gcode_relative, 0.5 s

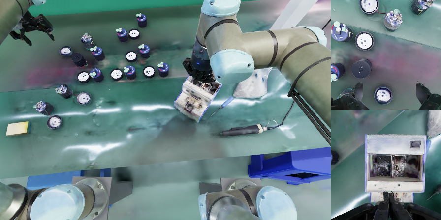R 418 -113 211, 0 0 -100, -56 -83 0, 3. L 620 534 200, 0 0 -100, -34 94 0, 87. Camera 82 -2 764, 37 1 -93, 1 -100 -1

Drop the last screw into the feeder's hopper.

T1 G91 G1 X21.4 Y-12.1 Z-4.2 A0.0 B0.0 C0.0 S0.0
T2 G91 G1 X0.0 Y0.0 Z0.0 A0.0 B0.0 C0.0 S87.6
